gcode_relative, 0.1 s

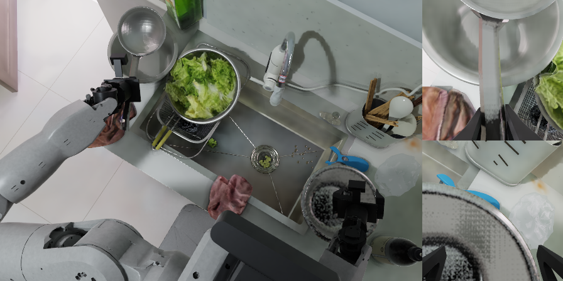R 449 -245 109, 79 0 -62, 32 -86 40, 89. L 389 510 145, 53 16 -83, 46 -88 12, 22. Camera 142 88 1202, 20 11 -97, 50 -87 0

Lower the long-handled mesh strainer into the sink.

T2 G91 G1 X-2.8 Y0.8 Z1.7 A1.1 B-1.0 C-0.6 S0.0
